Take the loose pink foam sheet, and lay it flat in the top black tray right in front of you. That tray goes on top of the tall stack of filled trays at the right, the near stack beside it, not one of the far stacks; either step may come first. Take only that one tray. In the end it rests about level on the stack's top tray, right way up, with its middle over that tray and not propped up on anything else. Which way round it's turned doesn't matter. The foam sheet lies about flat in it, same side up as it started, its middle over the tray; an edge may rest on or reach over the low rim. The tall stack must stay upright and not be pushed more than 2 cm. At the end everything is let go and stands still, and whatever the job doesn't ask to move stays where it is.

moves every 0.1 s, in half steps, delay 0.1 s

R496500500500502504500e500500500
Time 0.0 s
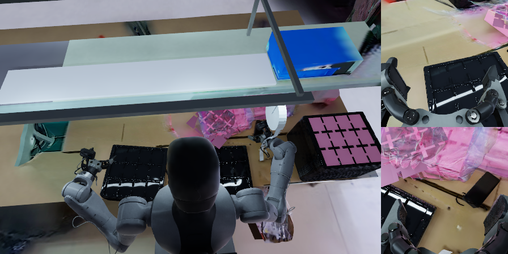C562 R599805404463555575590501544121e601790284 L382769359529527592595502469121e413791255

R484500504498504514500e500500498
R469502507495508529500e498502498
R457508509491512543500e496502496
R449512510488518554500e495504492
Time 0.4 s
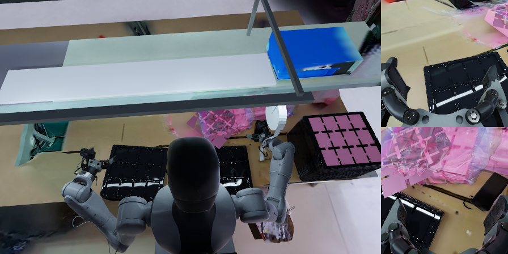C562 R594804405457549576590521538121e601790283 L382769359529527592595502469121e413791255

R449520508480520559500e495504490
R448528504473522563500e495504492
R450536499469524564500e495504490
R451546493463524562500e493504489
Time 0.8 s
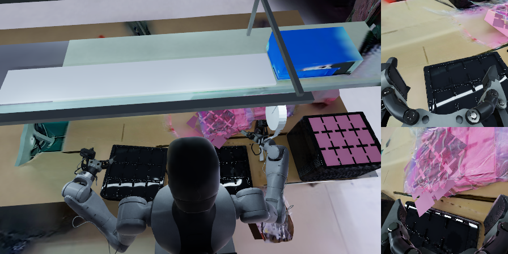C562 R584807407450541577578559519121e600791282 L382769359529527592595502469121e413791255

R453554489458522559500e493504491
R456556485460518553500e495504492
R460554480461516547500e495502492
R466550480464512538500e495502492
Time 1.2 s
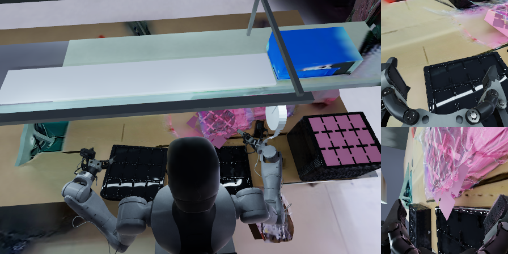C562 R574818404445541573544588484121e599792280 L382769359529527592595502469121e413791255

R472538481473508527500e497502494
R483524488484506516500e498502496
R491512495492502505500e498500498
R496504498
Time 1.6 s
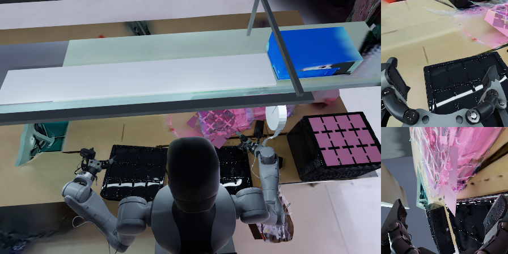C562 R570823401442543569531590470121e598792279 L382769359529527592595502469121e413791255

hold
hold
hold
R492512505502500504474
R485526510505500506474
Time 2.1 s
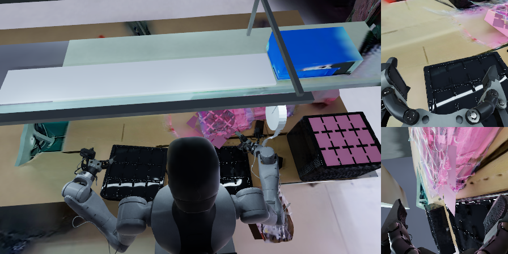C562 R570824401442542570531591471113e597792280 L382769359529527592595502469121e413791255

R481536512505500508460
R481532514505500508471
R476532521505502508460
R469532528505502508471
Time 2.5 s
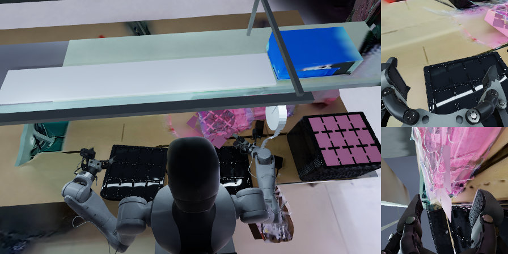C562 R566830404440537571527593474069e594794282 L382769359529527592595502469121e413791255

R461524532503500506476
R460516535500500502489
R469504530500500500493
R478502519
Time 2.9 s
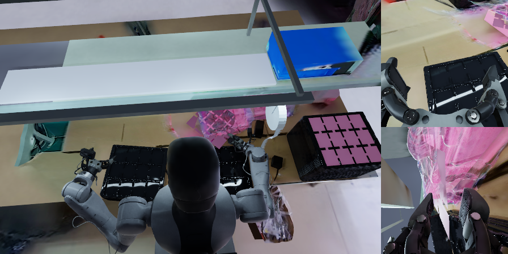C562 R559834409440535572525594475040e590796287 L382769359529527592595502469121e413791255

R491502509500500500460
R496502502500500500461
R500500502500500500474
R500500502500500500493
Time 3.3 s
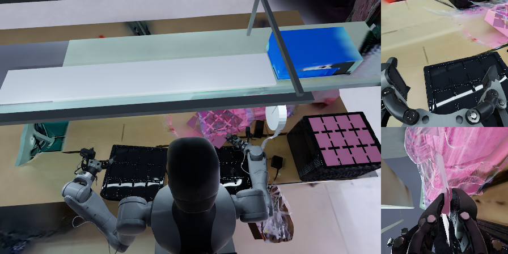C562 R557834411439535571525594475008e589796289 L382769359529527592595502469121e413791255

R500500500500500500493
R500502500500500500493
R511458491507498509493
R522416481514494519493
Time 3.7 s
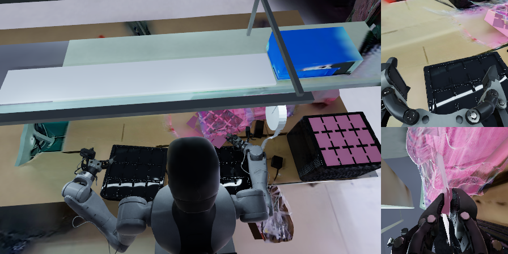C562 R557833411439534571524594476008e589796289 L382769359529527592595502469121e413791255

R534394478518494518493
R534398476518494518493
R521440486511498511493
R512484497
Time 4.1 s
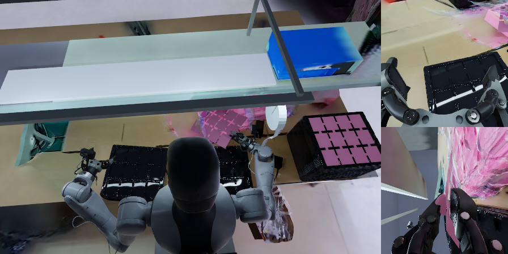C562 R562814407432517571512599488008e592795285 L382769359529527592595502469121e413791255

hold
hold
hold
hold
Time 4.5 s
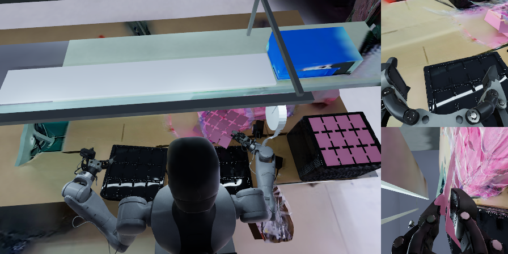C562 R562813407432516572511599488008e592795285 L382769359529527592595502469121e413791255

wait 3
R493492491500496500493
R488484483
R476462462500488502493
R464444446500482502493
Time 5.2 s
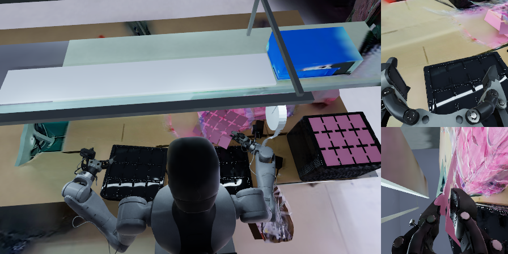C562 R560810404430516570511599488008e593795283 L382769359529527592595502469121e413791255

R454428431502476502493
R447422421502474502493
R442430416502472502493
R440438410502470502493
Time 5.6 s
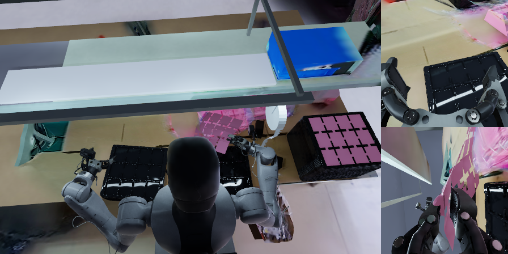C562 R551796390419514557510599491008e596793276 L382769359529527592595502469121e413791255

R437458404502470504493
R435472403502468504493
R433490401500468504493
R433498401502468504493
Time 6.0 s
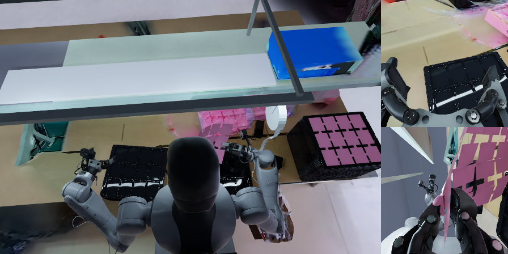C562 R538788371409511539509599494008e597791270 L382769359529527592595502469121e413791255

R436508396500466502493
R442512396500466500493e529472471
R495538418499474492493e550456478
R544568439498480482493
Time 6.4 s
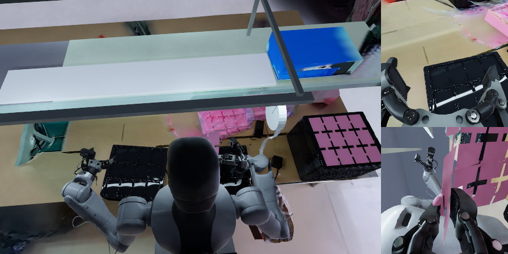C562 R527789352402509518509600498008e600788264 L382769359529527592595502469121e413791255

R580580473497490476493
R592576496499498476493e559444504
R597574505499500474493e563438509
R597580501497500472493
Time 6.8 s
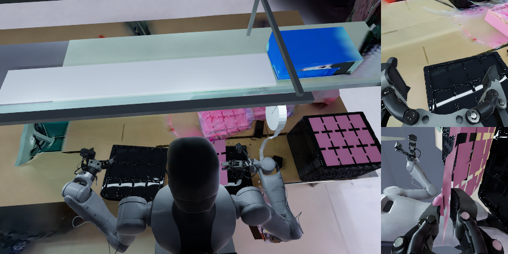C562 R542803347404523512523597499008e610779262 L382769359529527592595502469121e413791255

R591584500499500470493
R585588501500500468493e542450518
R579586501500500466493e545444523
R574590496498498462493
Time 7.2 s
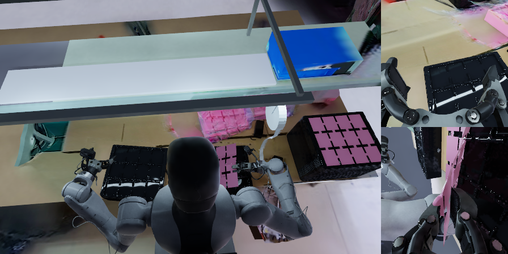C562 R560820348411543513544590500008e617771265 L382769359529527592595502469121e413791255

R560580495498498468493
R548566499499498472493
R536550500500500478493e516478516
R526538503500500484493e514480515
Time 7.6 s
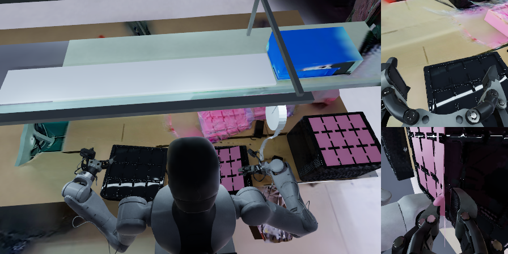C562 R572835348422562513562578500008e621766268 L382769359529527592595502469121e413791255

R520528496499498488493
R512516497499498492493
R506506499
hold
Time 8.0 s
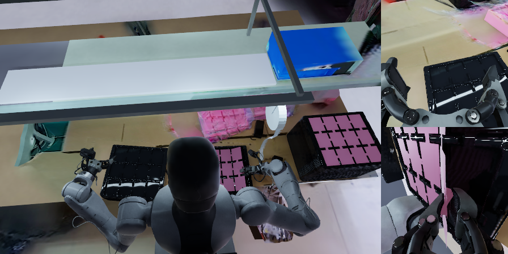C562 R575840348427568512568573500008e623763269 L382769359529527592595502469121e413791255

hold
hold
R500502500500500500519
R500502500500500500519
R500500500500500500515
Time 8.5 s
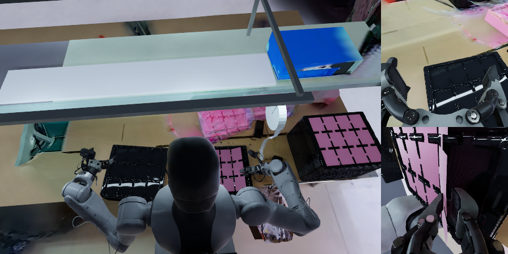C562 R575840347427568512568573500023e623763269 L382769359529527592595502469121e413791255

hold
hold
hold
hold
R513494505509504491500
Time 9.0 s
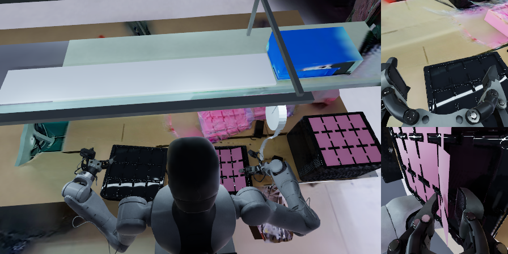C562 R575840347427568512568573500026e623763268 L382769359529527592595502469121e413791255

R525488509516508482500
R537484508527512469500
R545482511536514460500
R537488506538516458508
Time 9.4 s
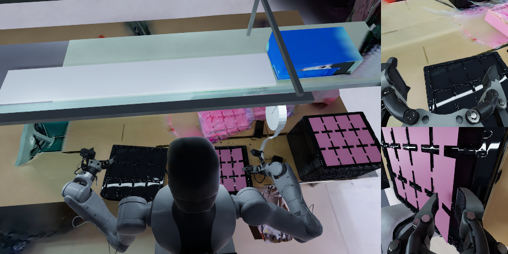C562 R582838351442577528580559506026e621761261 L382769359529527592595502469121e413791255

R529498505538518458508
R516506500538518460509
R510510501538516460505
R504514498534516462507
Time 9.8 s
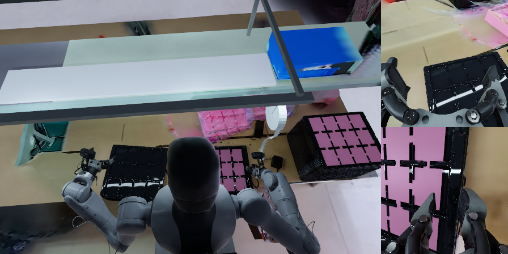C562 R590837354474578556596527508035e614761245 L382769359529527592595502469121e413791255

R502516498534516464505
R498514496523510475500
R493514493513506487500
R498506498507504493500
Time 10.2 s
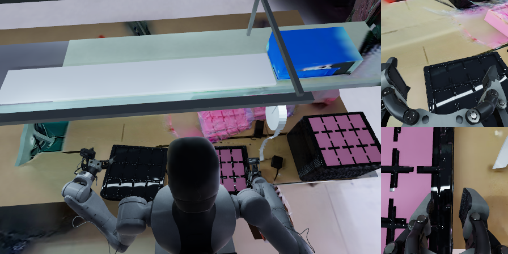C562 R592839355497568573600502502040e607763238 L382769359529527592595502469121e413791255

R496504498
hold
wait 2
R502506498
R506512497
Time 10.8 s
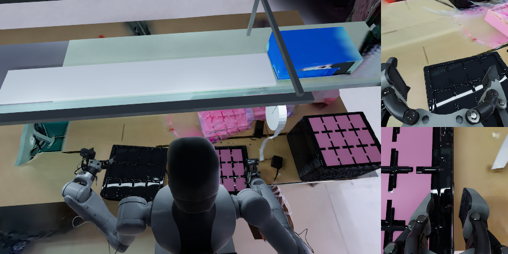C562 R592840355499566575600501501040e606763237 L382769359529527592595502469121e413791255

R504512498
R502514498
R500514498
R500514498
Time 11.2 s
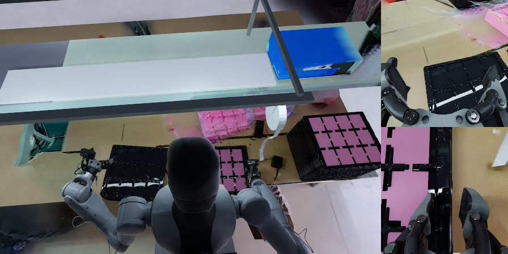C562 R593842354499566575600501500040e606764237 L382769359529527592595502469121e413791255

R500510500
R500510500
R500510500
R498510500
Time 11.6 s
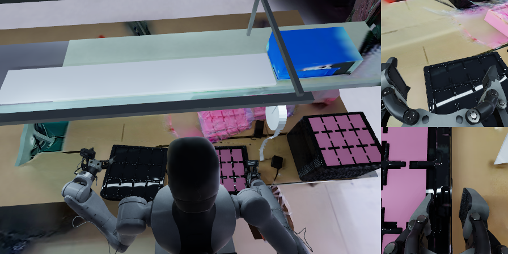C562 R593844354499566575600501500040e606765238 L382769359529527592595502469121e413791255

R498510500
R500514496
R500500500500500500500
R500500500
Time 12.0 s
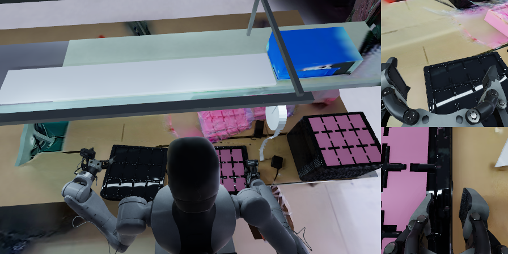C562 R592844355499565576600501501040e606766238 L382769359529527592595502469121e413791255

hold
hold
R500500500500500500489
R500500500500500500489
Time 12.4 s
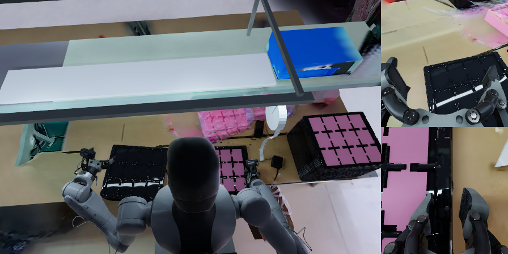C562 R592844355499565576600501501039e606766238 L382769359529527592595502469121e413791255

R500500498500500500463
R500500498500500500468
R502500498500500500480
R502500500500500500480
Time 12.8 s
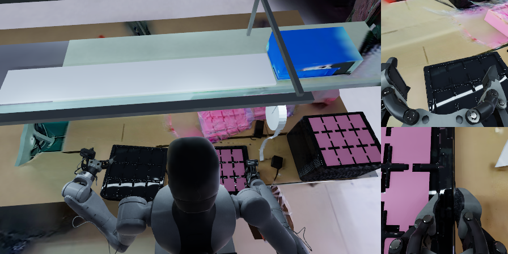C562 R592844355499565576600501501020e606765238 L382769359529527592595502469121e413791255

R500500500500500500480
R500494500
R500486500
R508470503
R515458506
